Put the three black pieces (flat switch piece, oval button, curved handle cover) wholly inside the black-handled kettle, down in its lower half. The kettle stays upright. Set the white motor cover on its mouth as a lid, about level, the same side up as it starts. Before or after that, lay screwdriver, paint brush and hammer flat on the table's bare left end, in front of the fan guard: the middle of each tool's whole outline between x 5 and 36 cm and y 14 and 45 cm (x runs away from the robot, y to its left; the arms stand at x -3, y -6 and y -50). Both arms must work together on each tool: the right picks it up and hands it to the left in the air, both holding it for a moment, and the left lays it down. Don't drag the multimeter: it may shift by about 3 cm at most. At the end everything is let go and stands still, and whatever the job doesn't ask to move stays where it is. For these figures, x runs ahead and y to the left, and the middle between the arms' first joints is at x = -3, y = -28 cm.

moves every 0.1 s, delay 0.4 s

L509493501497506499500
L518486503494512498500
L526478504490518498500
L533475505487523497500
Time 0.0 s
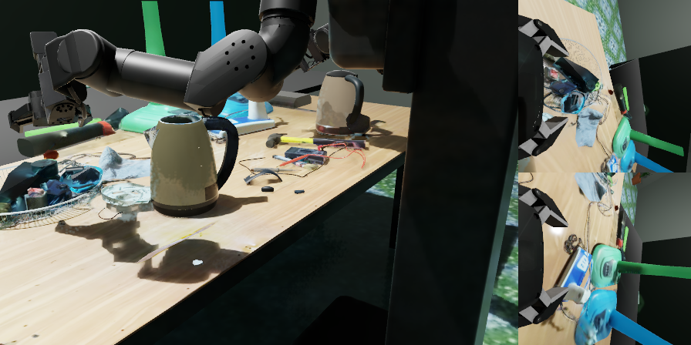C520 R503562645423556531536499593107e598530563 L393563494456555571585502552107e500525434

L535474505487524497500
L536476505487524497500
L537480505487524497500
L536483505487524498500
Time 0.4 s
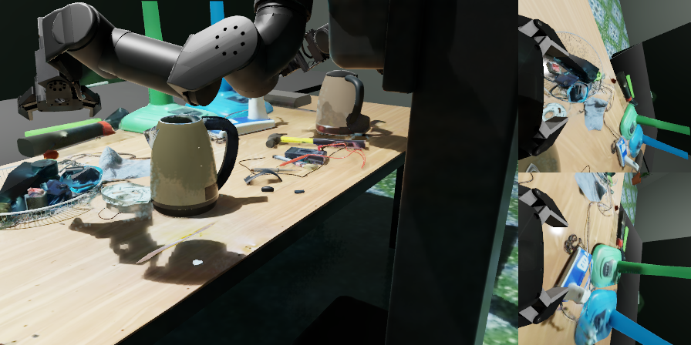C520 R503562645423556531536499593107e598530563 L404555496476566572596503529107e496519427

L533488505487524502500
L528491504487524506500
L529494504488525507500
L529496504488525507500
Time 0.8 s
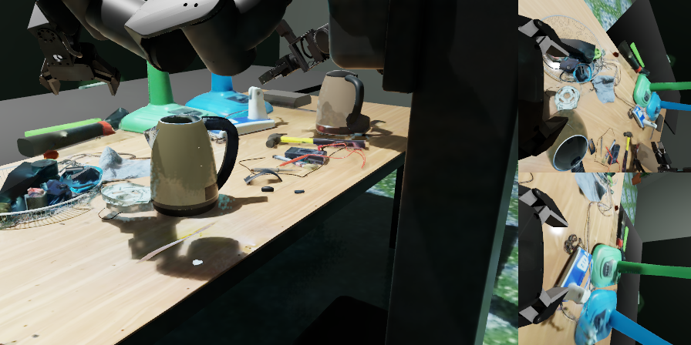C520 R503562645423556531536499593107e598530563 L419546498503579562600500494107e487509418

L529498504488524507500
L529498504488524507500
L529498504488524506500
L528498505489523506500
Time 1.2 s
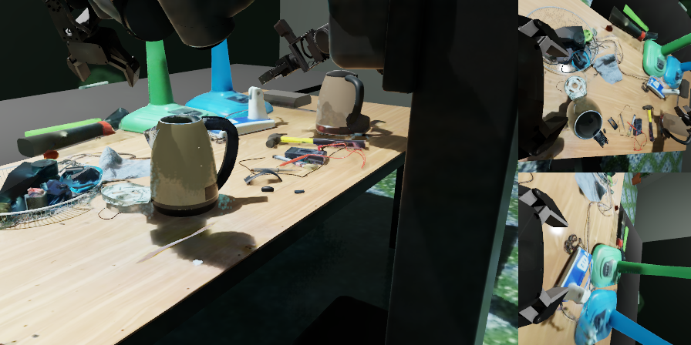C520 R503562645423556531536499593107e598530563 L430544499514589543591505460107e480499414

L523498504491519505500
L518499504493515504500
L512499503495510503500e490490504
L509499502497507502500e491488502
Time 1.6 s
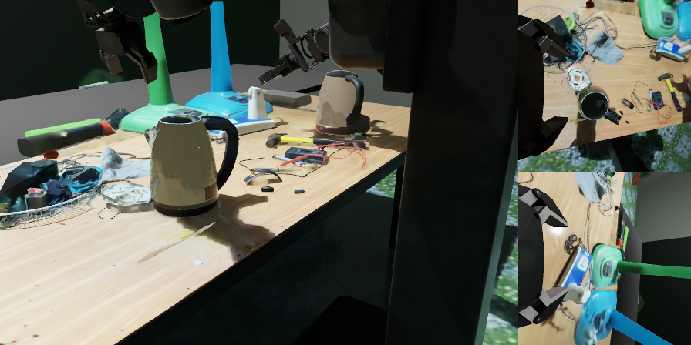C520 R503562645423556531536499593107e598530563 L442543500517596522572503431107e474492414

L503499500499504501500
hold
hold
hold
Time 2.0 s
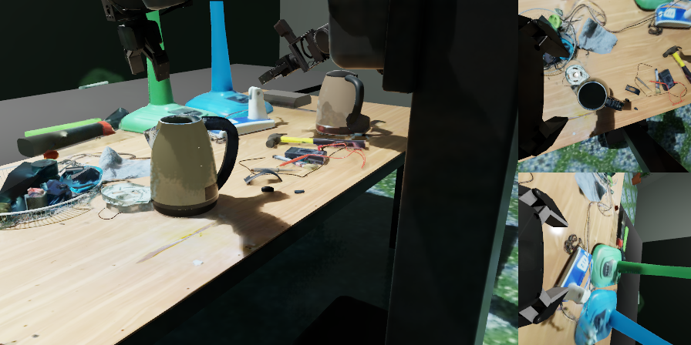C520 R503562645423556531536499593107e598530563 L447543501516598512561500421107e470489415

hold
L508503511501501499460
L517507522502503498460
L531512537503506495460
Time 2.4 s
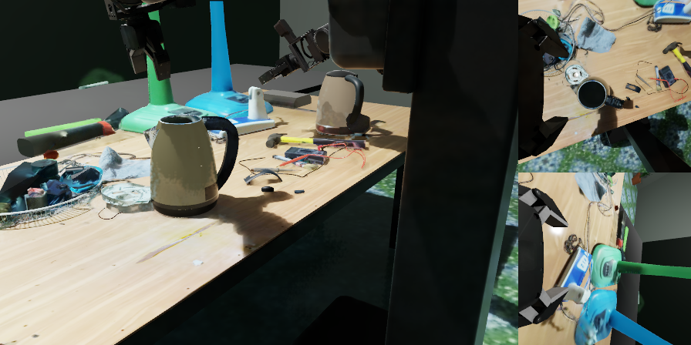C520 R503562645423556531536499593107e598530563 L448543501516598511559500419107e469489416

L537514546503507494472
L542518548504507494484e495526536
L543521544504507494493e496520533
L544529536502508497500
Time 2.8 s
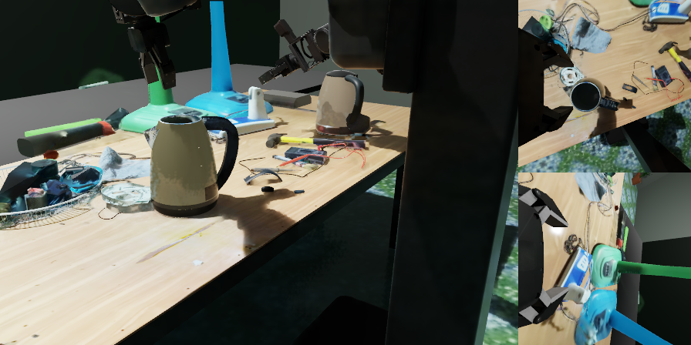C520 R503562645423556531536499593107e598530563 L454545509519597513556500417066e469495422

L544534531501508501500
L547539524498508504500
L546542519496508507500
L547545514496508508500e510518530
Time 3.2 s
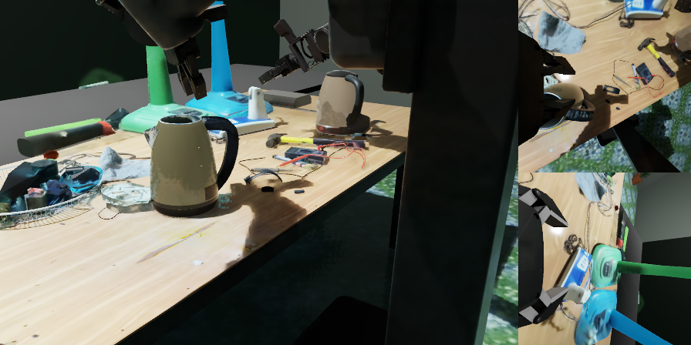C520 R503562645423556531536499593107e598530563 L470555527526595515547501412050e469506435

L547546511496508508500e512517529
L544544508496508508500
L542542508496507507500
L534535506496505505500
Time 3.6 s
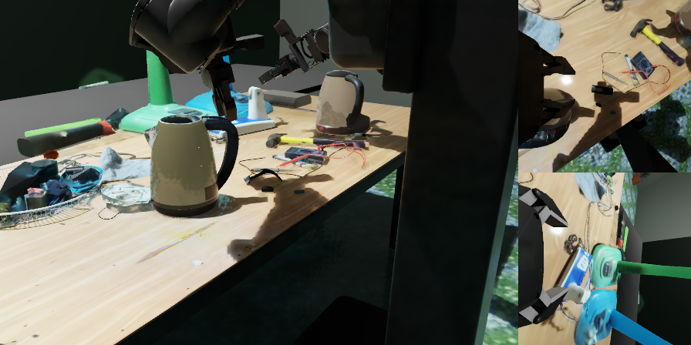C520 R503562645423556531536499593107e598530563 L488572536518598510538502408050e474515447

L529529504497504504500
L518519503498503503500
L514513501499502502500
L506506502
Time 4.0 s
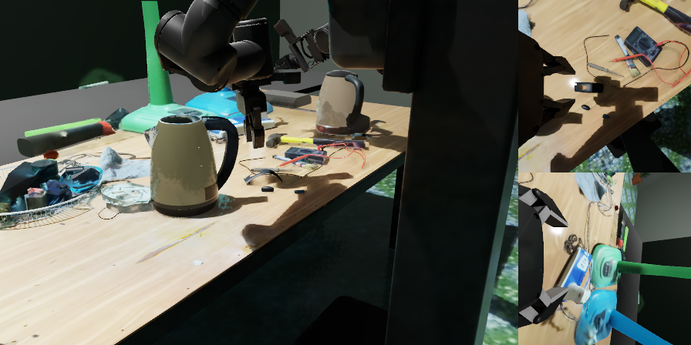C520 R503562645423556531536499593107e598530563 L503588540508600503529501404050e480522457

L504502500
hold
hold
L507509503
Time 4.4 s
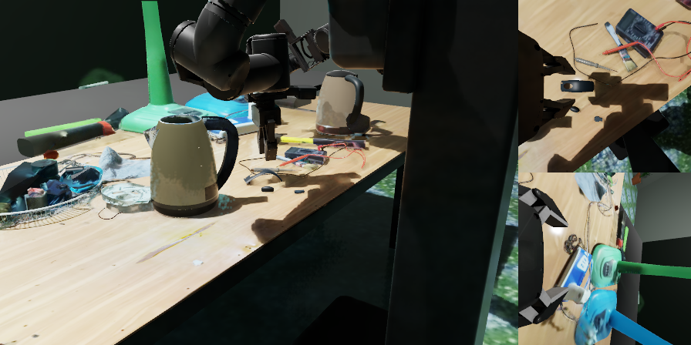C520 R503562645423556531536499593107e598530563 L508594541504600501526500404050e484524461

L513517506500499499500
L515521504
L512520503499499499500
L509519501
L506518500
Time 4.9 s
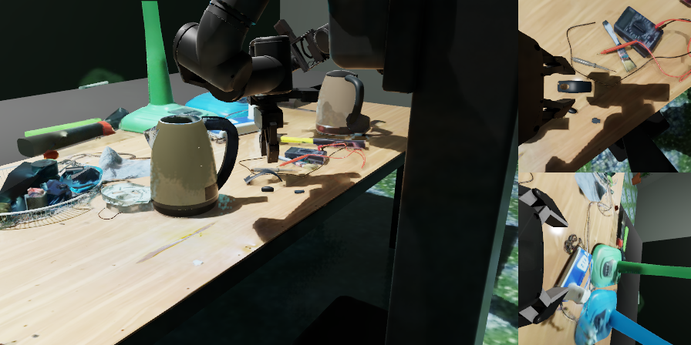C520 R503562645423556531536499593107e598530563 L510597542504600502527501404050e486525462

L503516499
L502514499
L502508500
L502502500
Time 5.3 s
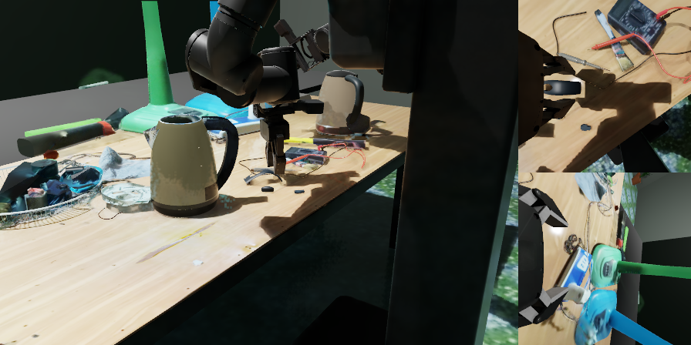C520 R503562645423556531536499593107e598530563 L513605543505600502528500404050e490527465

L502500501
hold
hold
hold
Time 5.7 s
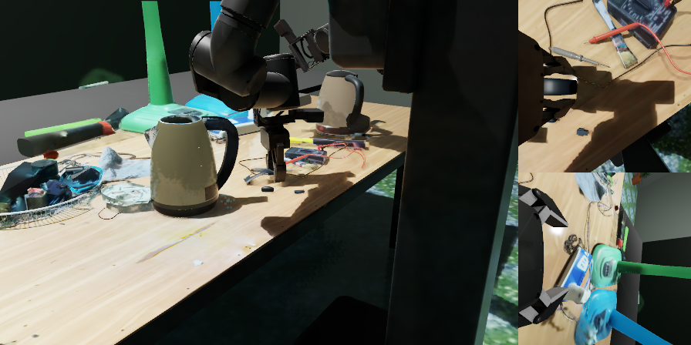C520 R503562645423556531536499593107e598530563 L513608543505600501528500404050e491528465

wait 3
L500500500500500500460
L500500500500500500460
L500500500500500500462
L500500500500500500475
L500500500500500500475
L500500500500500500475
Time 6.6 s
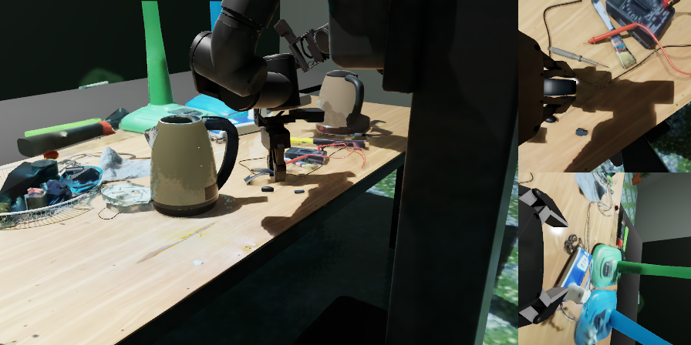C520 R503562645423556531536499593107e598530563 L514608543505600501528500404026e491528465

L501483500502500495490
L501467500503500491490
L494450498504499488490
L491440497505499485490
L483436493506499484490
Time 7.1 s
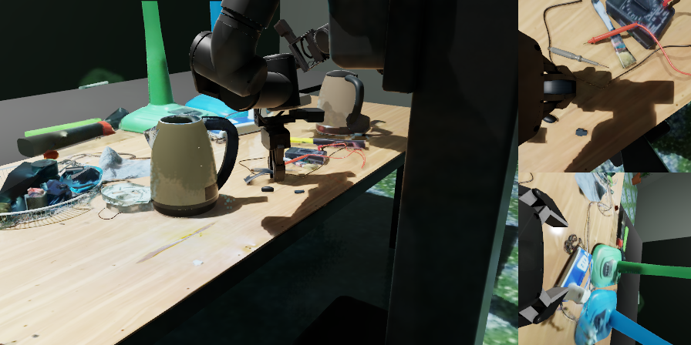C520 R503562645423556531536499593107e598530563 L515606543508600502527499404026e489527463

L479436488507499484490
L475436485506499484490
L476437483505500484490
L474438484506499485490
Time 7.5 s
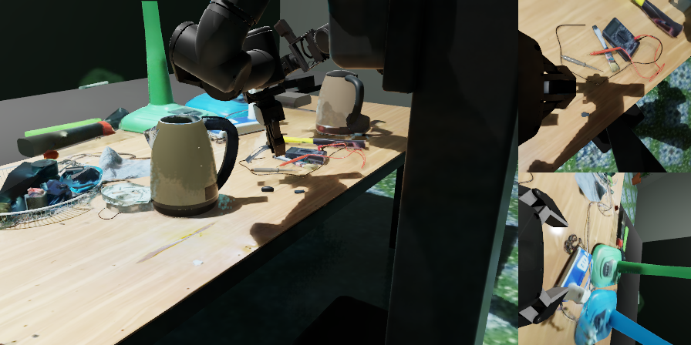C520 R503562645423556531536499593107e598530563 L513584540530595507528499404026e482522454

L474439483506499484490
L471443480506499482490
L468446477507499480490
L459462470504498487490
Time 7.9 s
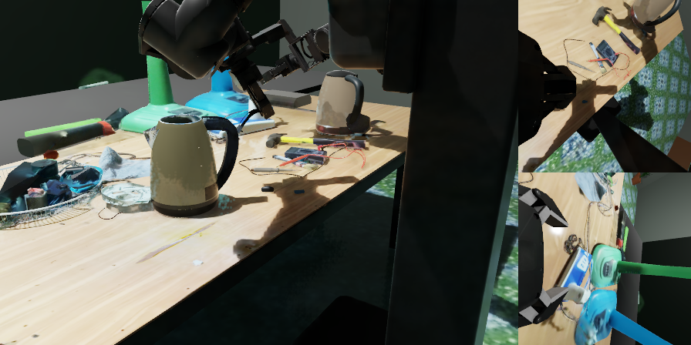C520 R503562645423556531536499593107e598530563 L505558533554583515528499404026e475514440

L453476464502498494490
L453500462500499497490e494470473
L453520462500499498490e496476481
L460530469
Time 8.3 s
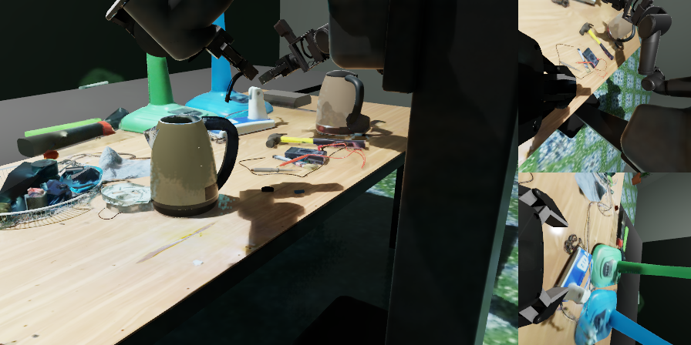C520 R503562645423556531536499593107e598530563 L494536524573565521527500404026e471504429

L468532476499499497490
L475534485500499496490
L479536491500499496490
L482532495e494509518
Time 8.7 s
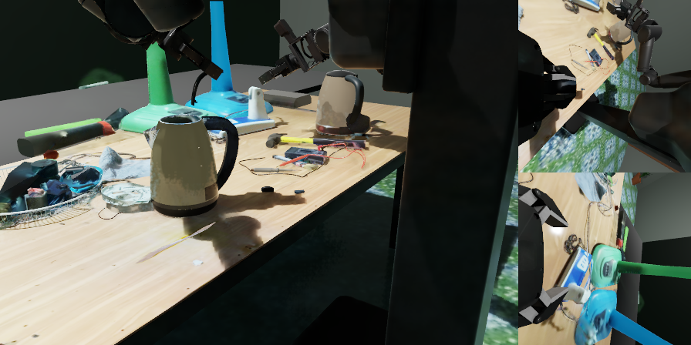C520 R503562645423556531536499593107e598530563 L476540509576562523528501404026e470498422

L483527497e490503517
L484520496
L488517497
L493509499
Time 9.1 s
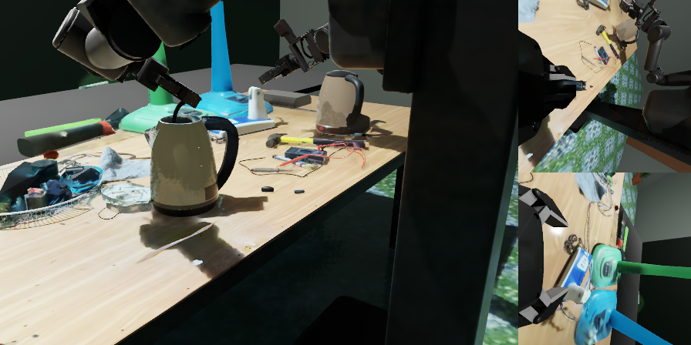C520 R503562645423556531536499593107e598530563 L467554504579557523528500404026e471502426

L497502500e495497503
Le495495501
L498500499
hold
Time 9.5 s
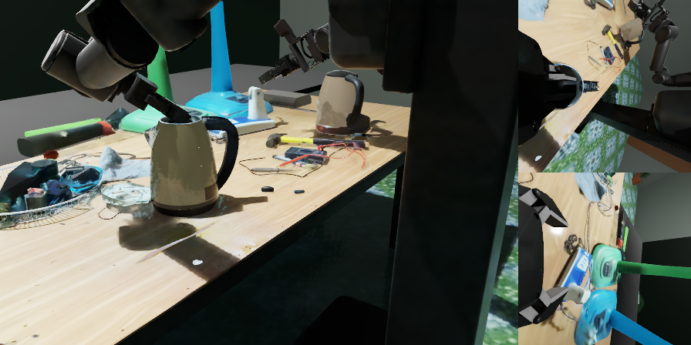C520 R503562645423556531536499593107e598530563 L463560503578557523529500404026e469504431

hold
hold
hold
hold
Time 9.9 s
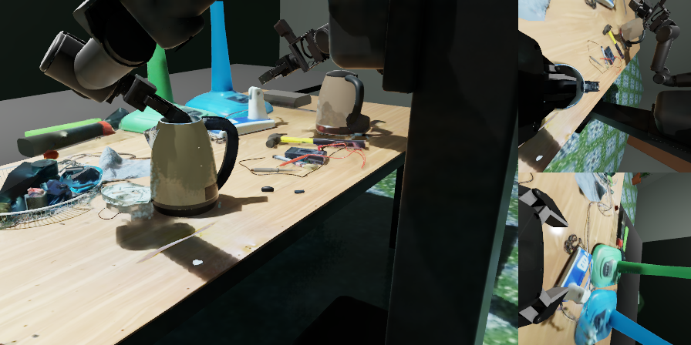C520 R503562645423556531536499593107e598530563 L462560503578558523528500404026e468503431

hold
L500500499500500499514
L500500499500500499511
L510489503499500504509
L518478506498500509500e493469473
L534479504498504512500e494466471
L548486503497507513500
L560497504499510510500
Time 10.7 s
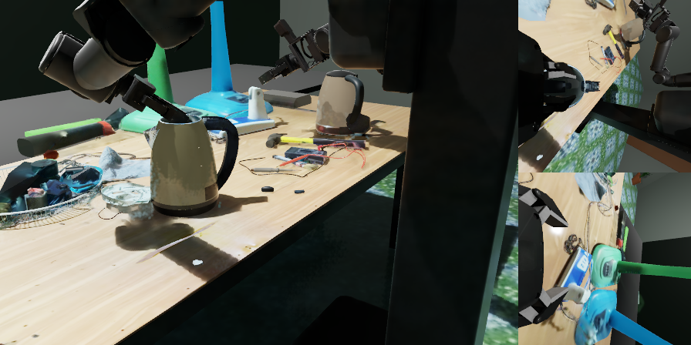C520 R503562645423556531536499593107e598530563 L463559504577559523529500404035e468500429

L564505504500511508500
L563516506501512508500
L559522509501512509500
L545528512500510513500
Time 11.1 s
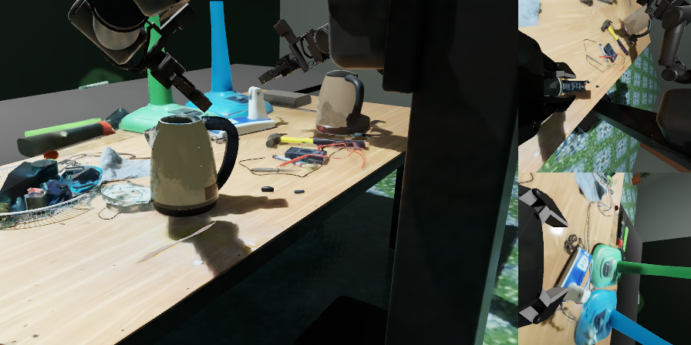C520 R503562645423556531536499593107e598530563 L480553507566573517522502402035e467493421

L530531513500509517500
L519536513499509519500
L513540515499508520500
L507543516500508521500
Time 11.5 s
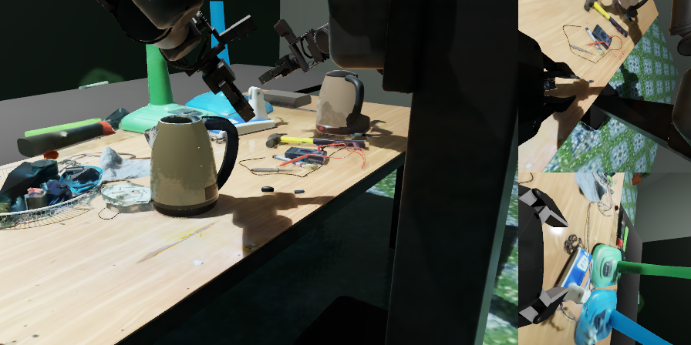C520 R503562645423556531536499593107e598530563 L500563511554584507506505400035e470499424

L505546516499508521500
L504541513498506517500e518526524
L504535511499505514500e517521520
L503525506499504510500
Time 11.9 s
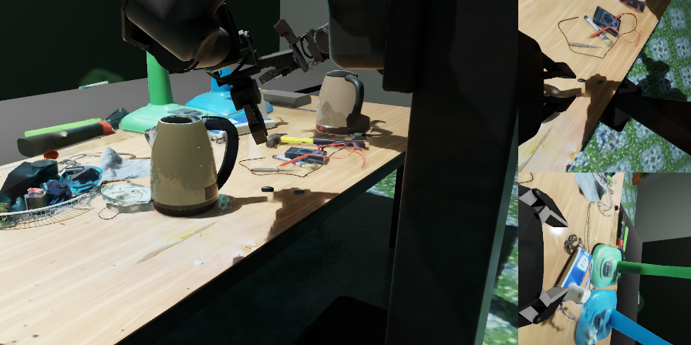C520 R503562645423556531536499593107e598530563 L504579518525597503492505400035e475510433

L505517502499503506500
L502509501
L501504499
hold
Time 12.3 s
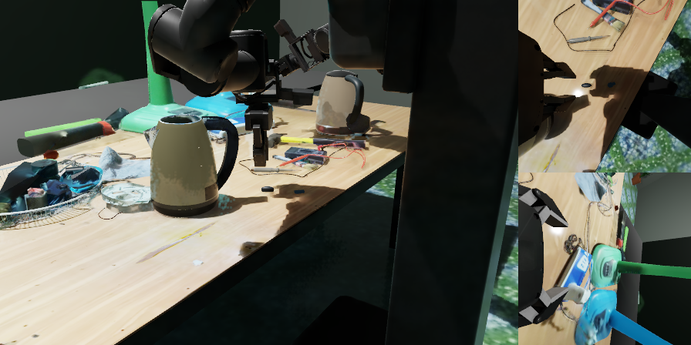C520 R503562645423556531536499593107e598530563 L505593523503600501484501401035e480518441

hold
hold
L505513499499494500500
L509525498499489500500
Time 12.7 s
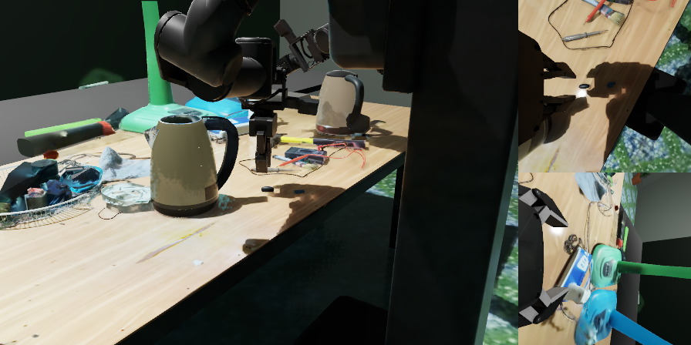C520 R503562645423556531536499593107e598530563 L505595523500600500483500402035e482520443

L511527497499492499500
L507524497499496499500
L503520499
L502518499
L501510499
L501504499
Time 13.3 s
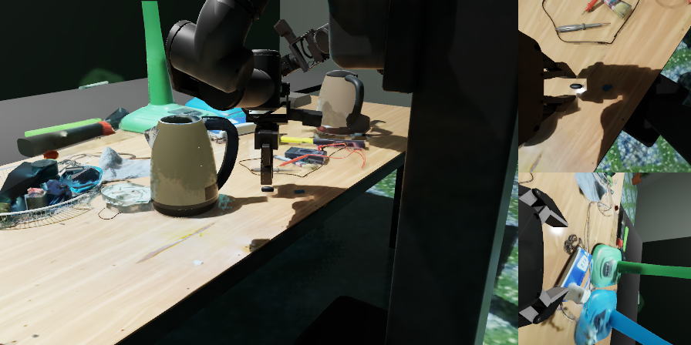C520 R503562645423556531536499593107e598530563 L507605523500600500494500400035e486523444

L502501500
L502500500
L502500500
L502500500
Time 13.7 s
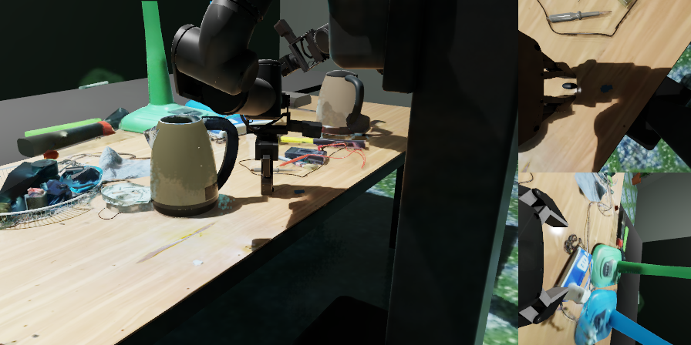C520 R503562645423556531536499593107e598530563 L507609523500600500494500400035e487524445

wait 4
L500500500500500500465
L500500500500500500465
L500500500500500500477
L500500500500500500488
L500500500500500500488
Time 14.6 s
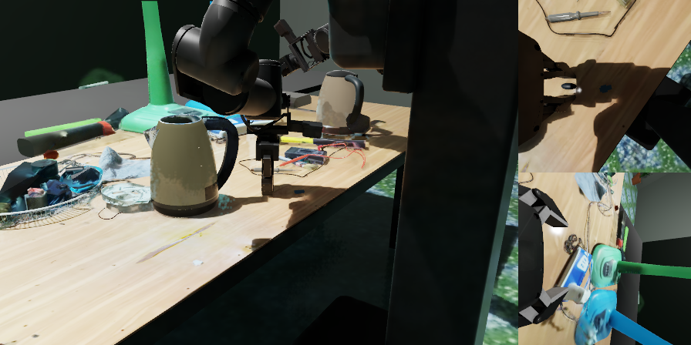C520 R503562645423556531536499593107e598530563 L508609523500600500494500400023e487524445

L500500500500500500488
L500485500
L500470500500501500490
L491455503501501499490
L483445506501500497490
L475441510502499494490
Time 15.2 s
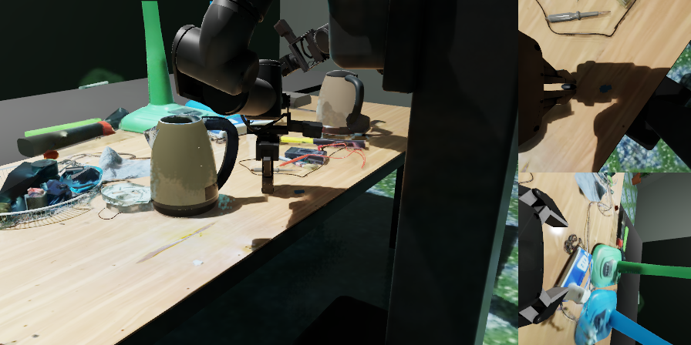C520 R503562645423556531536499593107e598530563 L508607522501600499494499400013e486523445

L471441511502498493490
L465442509501498493490
L465443508501498492490
L458447500501498494490
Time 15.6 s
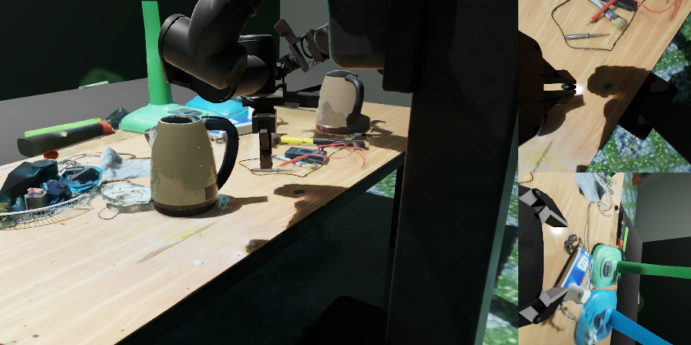C520 R503562645423556531536499593107e598530563 L505587523508600498493499400013e480519442

L454452492501498496490e470464486
L448464479501497502490e474457474
L445473471501498507490
L449483463500498507490
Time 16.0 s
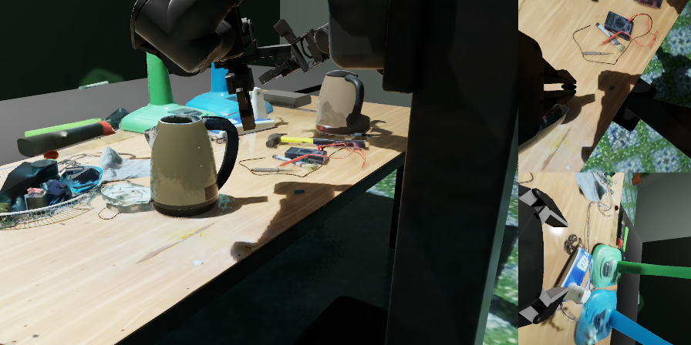C520 R503562645423556531536499593107e598530563 L493565524522598498495499400013e471509439

L450488461501498507490
L460506467500498507490
L470522475499498506490
L487534486499499504490
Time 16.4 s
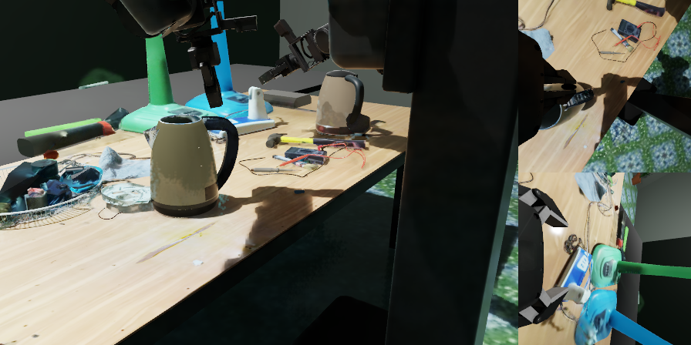C520 R503562645423556531536499593107e598530563 L474553513518598499497500400013e464495429

L495538493499499503490
L502538498
L501535499
L500527499
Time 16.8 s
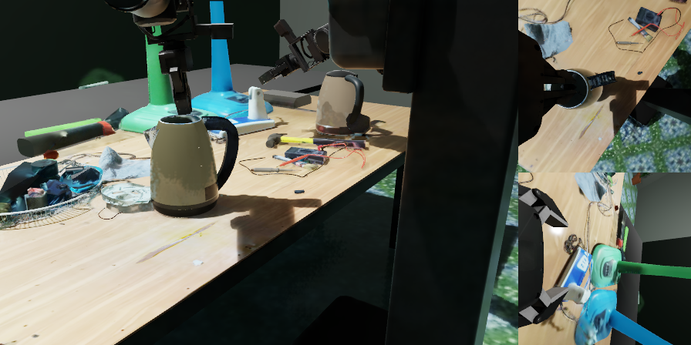C520 R503562645423556531536499593107e598530563 L461560503509600500499500400013e464488421

L500520499
L499510500
L500503500
hold
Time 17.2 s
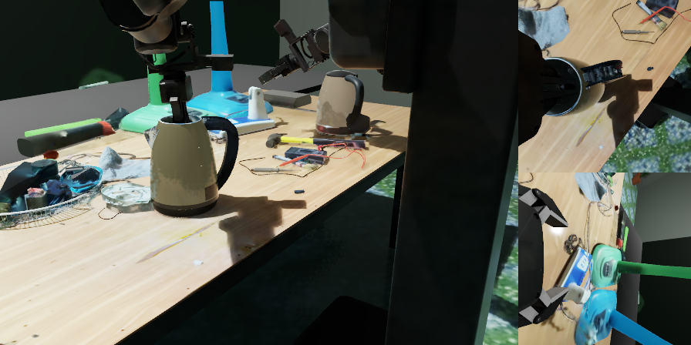C520 R503562645423556531536499593107e598530563 L462573502509600500499500400013e466492422

hold
L499500500500500501514
L499499500500500501509
L499484500501500500506
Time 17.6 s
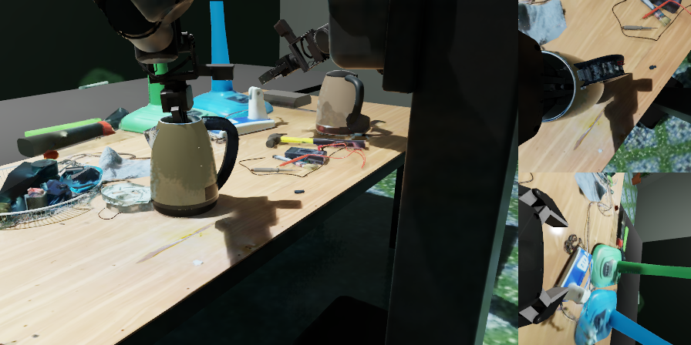C520 R503562645423556531536499593107e598530563 L462576502509600499499499400013e466493423

L498469500501500499500
L495453501500500499500
L496444502
L515453509502498497500
L536464513502497493500
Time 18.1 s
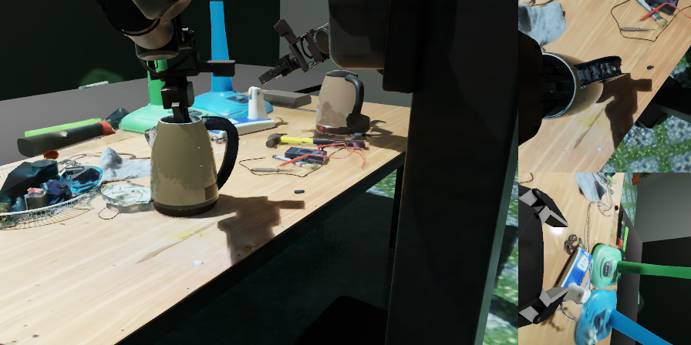C520 R503562645423556531536499593107e598530563 L462570502510599500499500400021e466491422

L554481515501497490500
L562491518501496489500
L565510517500496490500
L561523516500497493500
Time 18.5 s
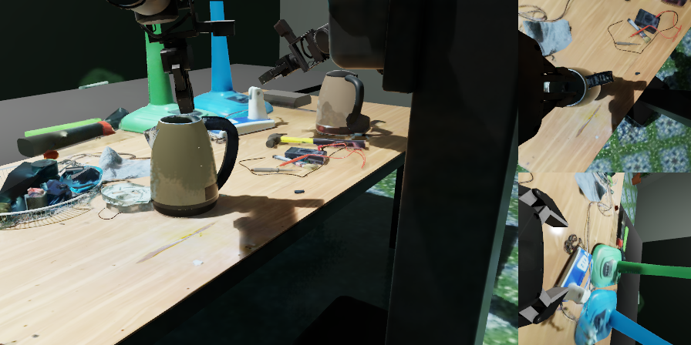C520 R503562645423556531536499593107e598530563 L469552504517599500502500400021e465488421

L556536513499496499500
L551544511499495505500
L549549508498496506500
L546553507498497505500
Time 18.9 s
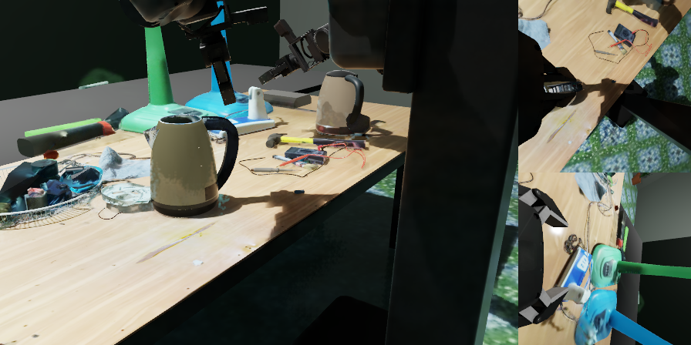C520 R503562645423556531536499593107e598530563 L492555512528596503508501400021e468498426

L541552506498497504500
L538550505498496504500
L530541505498496504500
L527534503498498503500
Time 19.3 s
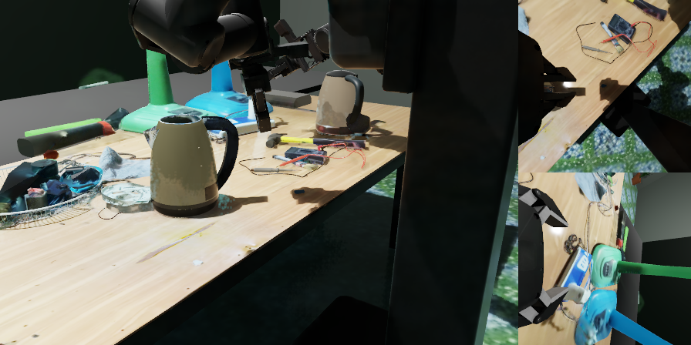C520 R503562645423556531536499593107e598530563 L509574518517598504516501401021e478513434

L516523503499499503500
L511515501
L504507501
L501502500
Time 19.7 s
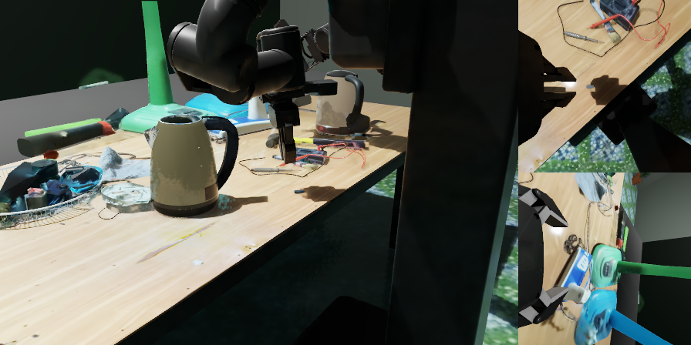C520 R503562645423556531536499593107e598530563 L522591520511599503520501402021e488523440

hold
hold
L504511502500497500513
L509523504501495500513
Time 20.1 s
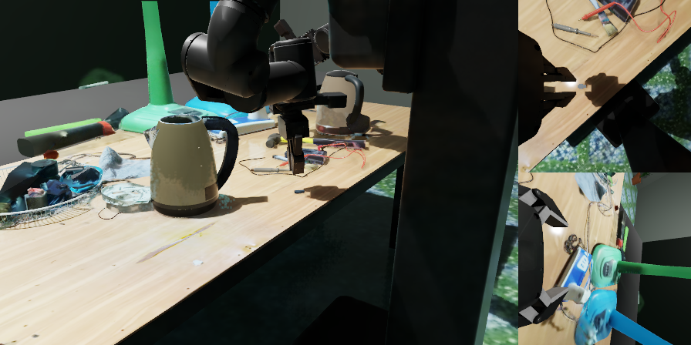C520 R503562645423556531536499593107e598530563 L525595520510599502520500402021e492525443

L509525501500497500509
L505523499
L502520500
L501518500
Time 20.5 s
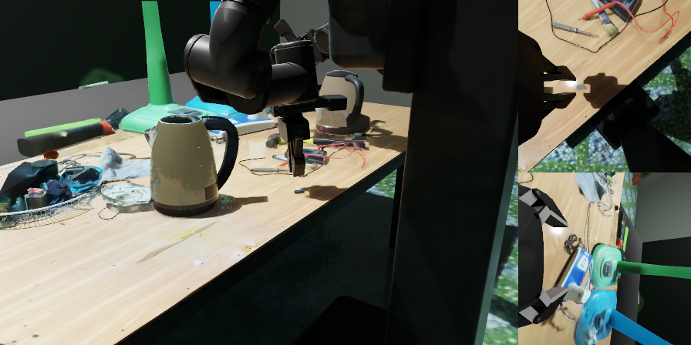C520 R503562645423556531536499593107e598530563 L526599522510599504524501403031e494526443

L500510500
L499503500
hold
hold
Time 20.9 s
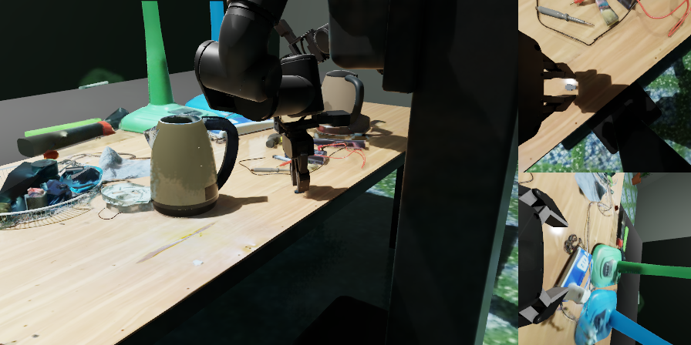C520 R503562645423556531536499593107e598530563 L527608522509599503525501403034e497527445

L500500500500499500466
L500500500500499500466
L500500500500500500479
L500499501500500500488
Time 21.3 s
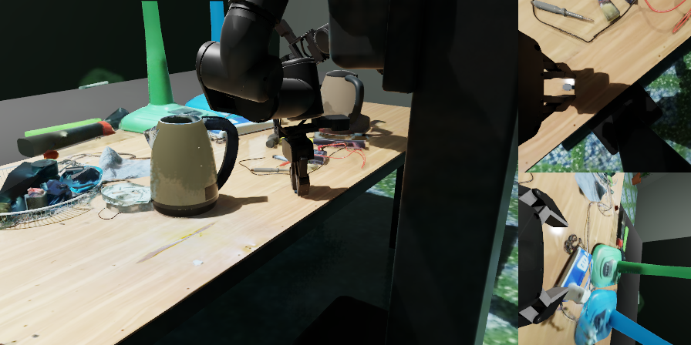C520 R503562645423556531536499593107e598530563 L527609521509600503525501403034e497528445

L500499501500500500488
L499500500500500500488
L499483500
L499467500
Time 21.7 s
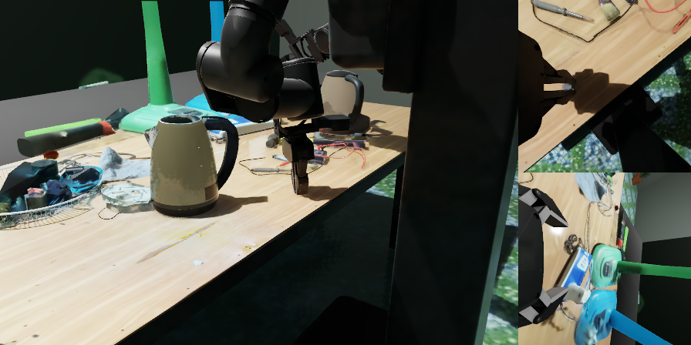C520 R503562645423556531536499593107e598530563 L528609522510599503525500403013e496527444

L488452498501500498490
L478445494501501496490
L465443494502500495490
L461444493503500495490
L456445491503499495490
L456445491503499495490
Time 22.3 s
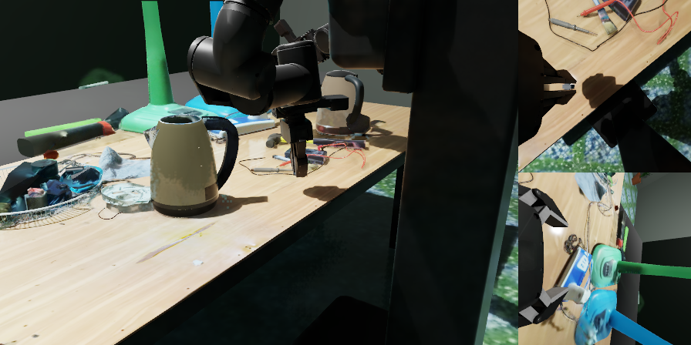C520 R503562645423556531536499593107e598530563 L524591520513599502525499403013e491523440

L451449491503500495490
L449452490503500495490
L440460488501499502490
L435468487500499507490
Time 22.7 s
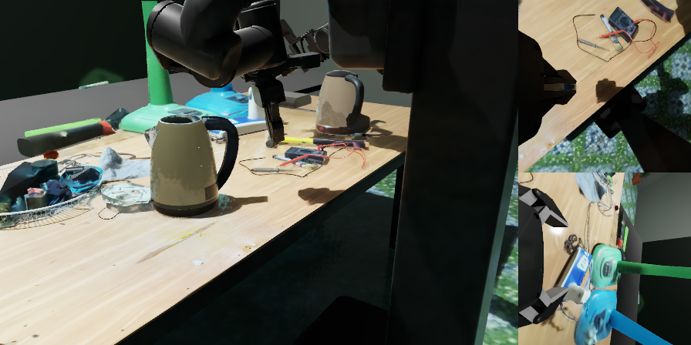C520 R503562645423556531536499593107e598530563 L509569515523597505525499403013e478511431

L434481485499499509490
L430492483498499511490
L442507484498499509490
L451518487498499508490
